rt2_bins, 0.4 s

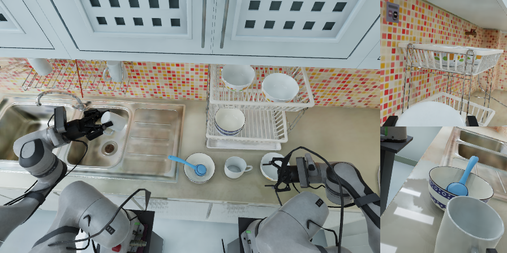R 246 -309 123, 0 95 -30, 96 8 27, 88. L 361 355 363, 42 -91 6, -91 -41 9, 59. Camera -114 -17 1105, 52 5 -85, 7 -100 -2

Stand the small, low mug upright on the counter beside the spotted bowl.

0 134 174 133 135 140 136 1 117 113 123 116 122 114 201
